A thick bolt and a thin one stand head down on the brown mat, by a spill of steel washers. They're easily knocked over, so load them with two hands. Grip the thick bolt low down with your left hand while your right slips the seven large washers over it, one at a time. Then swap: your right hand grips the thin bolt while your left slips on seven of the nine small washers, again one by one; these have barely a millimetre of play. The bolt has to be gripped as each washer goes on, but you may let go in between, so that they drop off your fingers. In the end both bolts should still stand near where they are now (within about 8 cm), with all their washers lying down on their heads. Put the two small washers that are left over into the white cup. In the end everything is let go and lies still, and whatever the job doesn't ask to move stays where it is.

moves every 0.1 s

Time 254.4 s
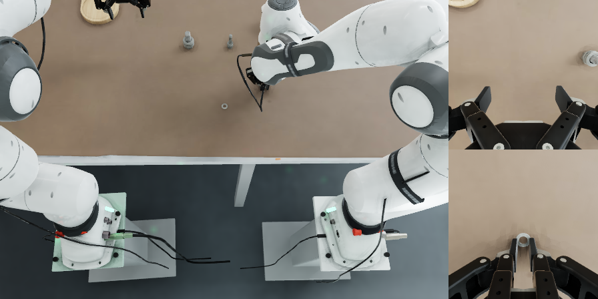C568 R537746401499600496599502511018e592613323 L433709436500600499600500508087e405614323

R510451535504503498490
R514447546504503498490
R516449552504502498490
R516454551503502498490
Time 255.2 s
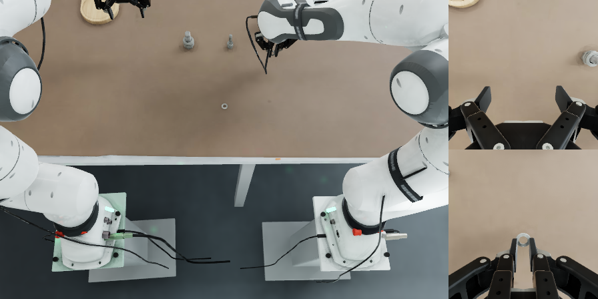C568 R544730423499600499600501509018e594614327 L433709436500600499600500508087e405614323

R510467554
R510466553
R511465554
R511464555
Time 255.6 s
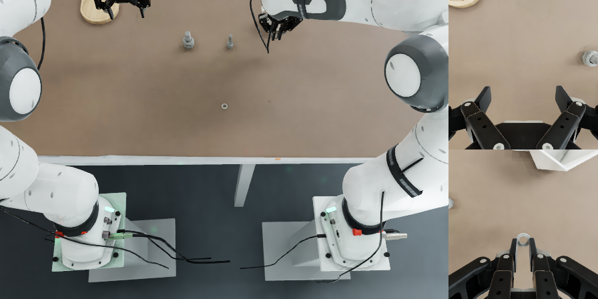C568 R546725436499600499600502509018e595617335 L433709436500600499600500508087e405614323

R511463553
R511462554
R511461554
R511463550
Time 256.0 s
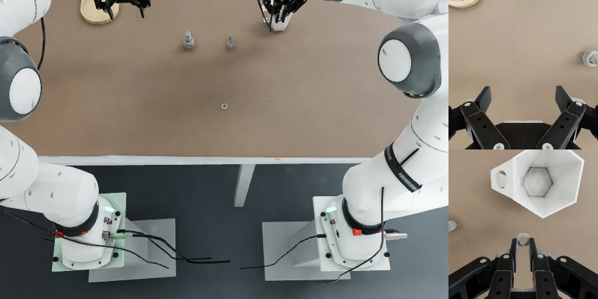C568 R549720448499600499600502509018e595621343 L433709436500600499600500508087e405614323

R510467546
R509470541
R509472536
R508478531
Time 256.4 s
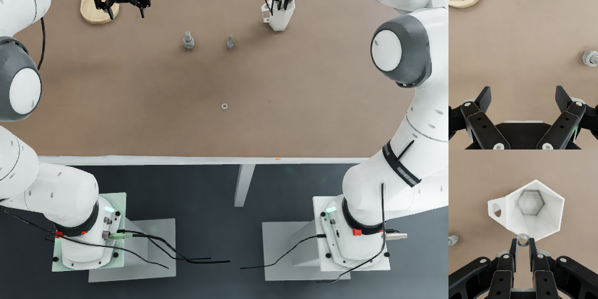C568 R551718457498600498600502509018e595625350 L433709436500600499600500508087e405614323

R507482526502501498490
R506484521502501498490
R505484518502501498490
R505482516502501497490
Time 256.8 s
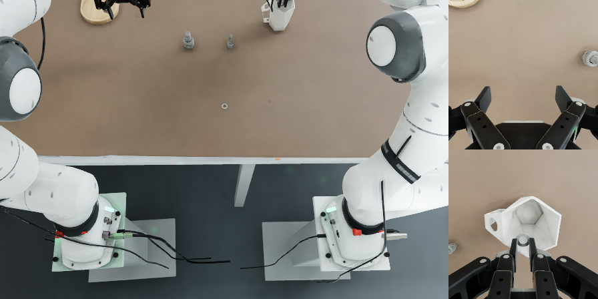C568 R551720462498600498600503509018e595628354 L433709436500600499600500508087e405614323

R506481515502501497490
R506481515502501497490
R506481514503501497490
R505479512503501497490
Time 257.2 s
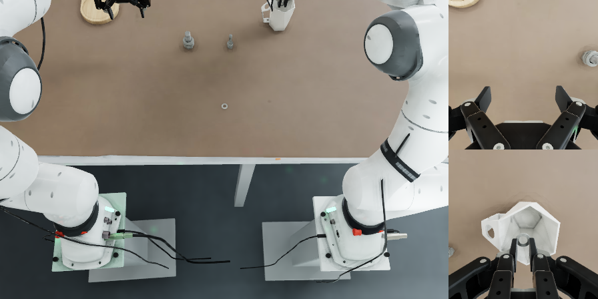C568 R552722464498600497600502509018e595630356 L433709436500600499600500508087e405614323

R504478511503501497490
R504476510503501498490
R504475510503501498490
R504475509503501498490
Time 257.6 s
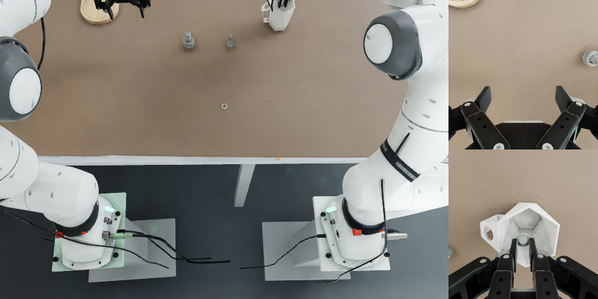C568 R552722465498600497600502509018e595630356 L433709436500600499600500508087e405614323

R503475509503501498490
R503478507502501498490
R502485503
R501492500
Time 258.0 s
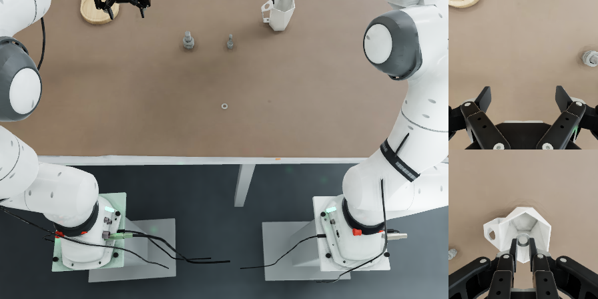C568 R553716467499600499600501509018e595630356 L433709436500600499600500508087e405614323

R501498498
R501501497
R501501497
R501501498
R501501498
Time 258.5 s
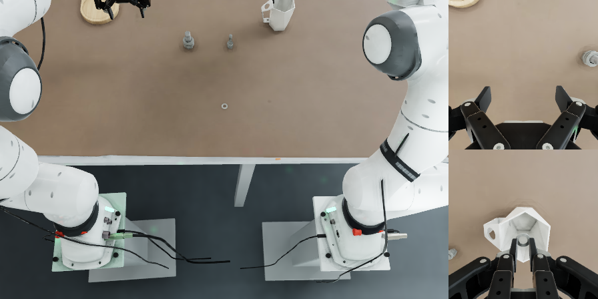C568 R553716467500600500600501509018e595630356 L433709436500600499600500508087e405614323

R500501498
R500501498
R500501498
R501501498
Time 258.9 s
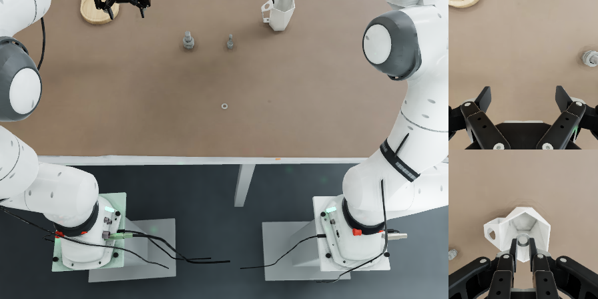C568 R553716467500600499600500508018e595630356 L433709436500600499600500508087e405614323

R501500498
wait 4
R501502499
R501505499
R500512499
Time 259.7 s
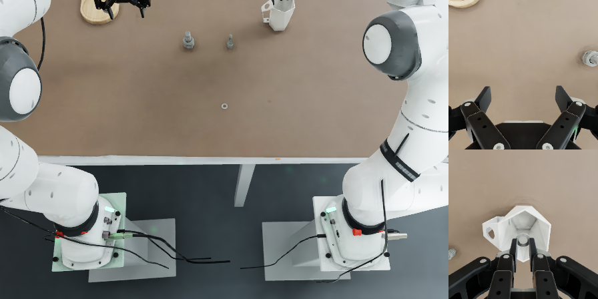C568 R553717466500600499600500508018e595630356 L433708436500600499600500508087e405613323

R500517501
R500521502
R499524503
R498524504
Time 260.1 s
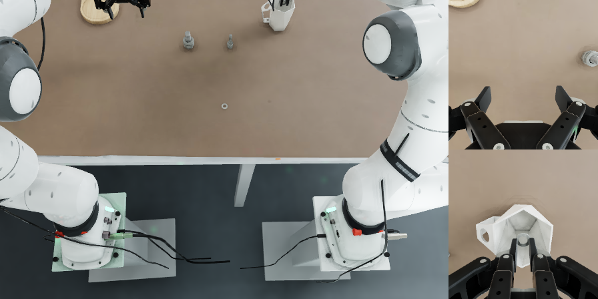C568 R554722465501600498600500508018e595630356 L433708436500600499600500508087e405613323

R498525505
R497522507
R497519508
R496516509
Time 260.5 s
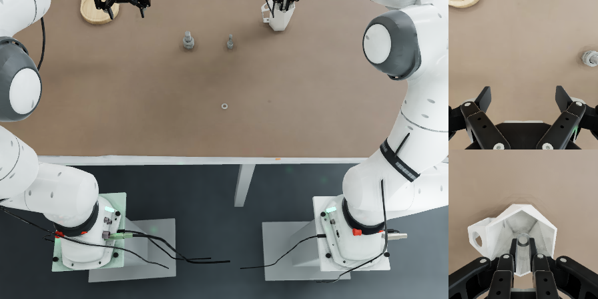C568 R554727464501600498600499508018e595630357 L433708436500600499600500508087e405613323

R496515509
R495512510502501501514
R495510510501501501508
R495508509501500501508
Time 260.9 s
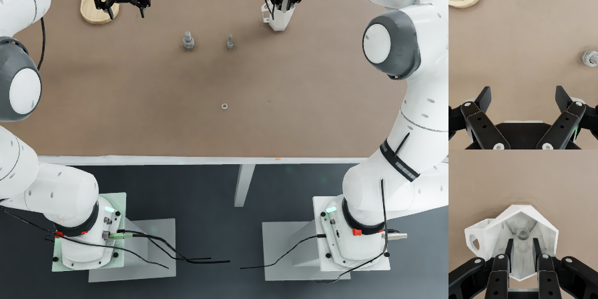C568 R554728464501600499600499508026e595631357 L433708436500600499600500508087e405613323

R495507509
R495504510
R495500509
R496489509
R496479509
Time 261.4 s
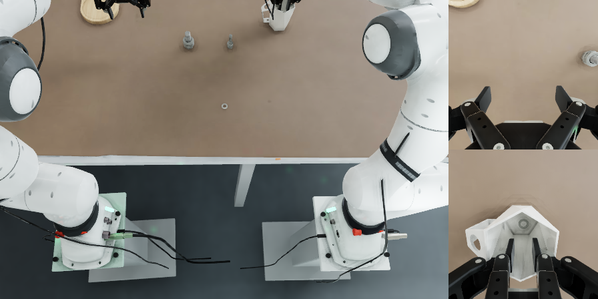C568 R554728465501600499600499508025e595630357 L433708436500600499600500508087e405613323

R496467509
R497459506
R489463490499500501516
R482470476499500501516
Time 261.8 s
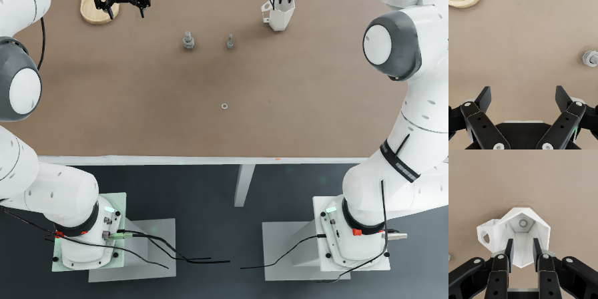C568 R553719466501600501600499507034e594629355 L433708436500600499600500508087e405613323

R482481475499500501514
R478493466
R478502459
R477506456
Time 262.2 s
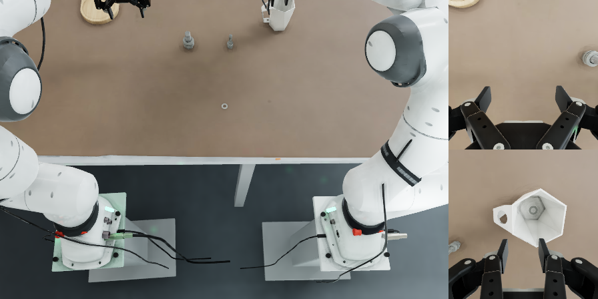C568 R547717458503600500600497508042e593626350 L433708436500600499600500508087e405613323

R475508454499500503500
R474507452499500503500
R474506453500501504500
R474505453500501504500
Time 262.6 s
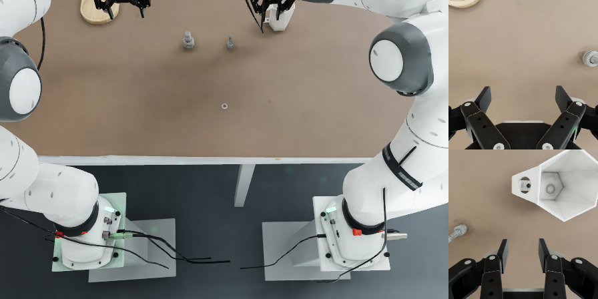C568 R541720448504600500600496509042e592622345 L433708436500600499600500508087e405613323

R474505453500501504500
R475505454499501504500
R474505454499501504500
R474505454500501504500
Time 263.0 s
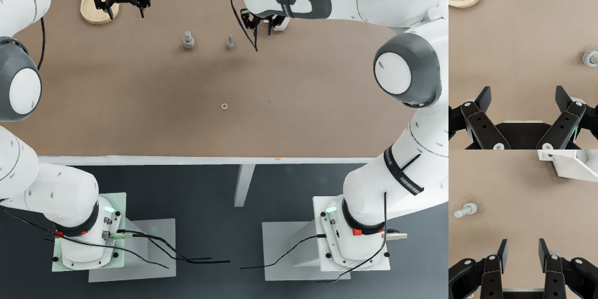C568 R533723434503600500600497509042e591618338 L433708436500600499600500508087e405613323

R474505456500502504500
R474505455500502504500
R474505454500502504500
R475504456500501504500
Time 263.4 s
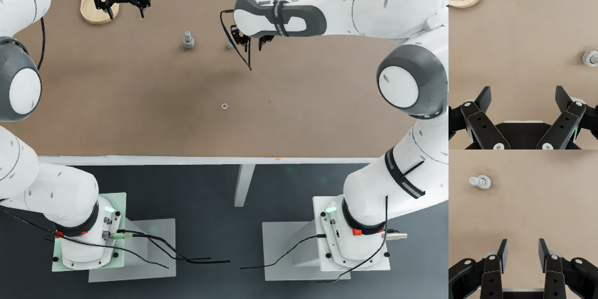C568 R526727422503600500600497509042e590616332 L433708436500600499600500508087e405613323

R475504456500501503500
R474504456499501503500
R474503457499502504500
R473504457499502504500
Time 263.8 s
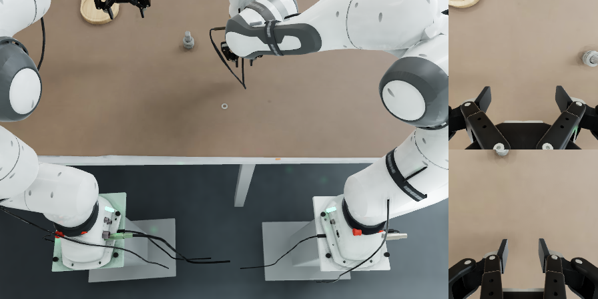C568 R519730410503600500600497509042e589615327 L433708436500600499600500508087e405613323

R474504457500502504500
R475503458500502504500
R475503457500502503500
R474503457500501503500
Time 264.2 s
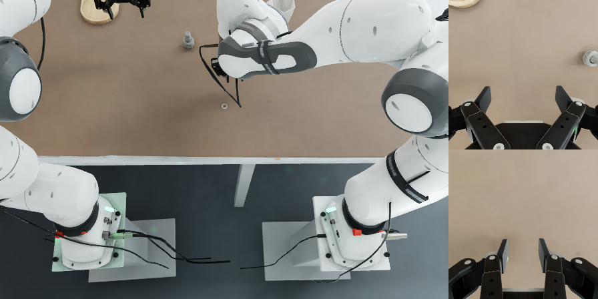C568 R512733398503600500600497509042e588614324 L433708436500600499600500508087e405613323

R477502462499501503500
R479504466499501504500
R481506469499502504500
R485511476499502504500
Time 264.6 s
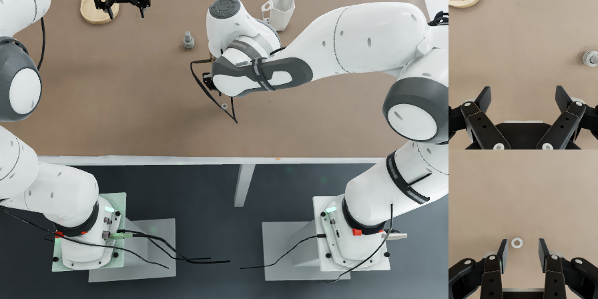C568 R507735389503600500599497510042e587613322 L433708436500600499600500508087e405613323

R489514481499502503500
R492517488499502503500
R494517493499502503500
R493515497499501503500
